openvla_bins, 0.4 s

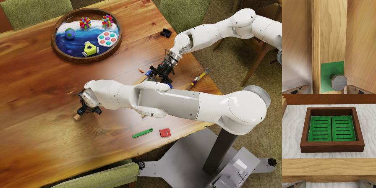R 55 -30 1400, -58 80 14, -73 -59 35, 43. L -278 65 1343, -32 25 91, -72 -69 -6, 29. Camera 1204, 0 -51 -86

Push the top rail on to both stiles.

128 128 128 128 128 128 137 128 128 128 128 128 130 0
